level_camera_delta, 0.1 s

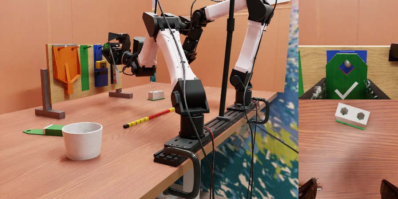R 139 115 1381, -35 91 22, 52 0 85, 69. L -183 41 1313, -82 -24 52, 53 1 85, 37. Camera 277, 0 19 98, 100 0 0

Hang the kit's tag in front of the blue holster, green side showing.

R500500500500500500499 L496498503501500500463
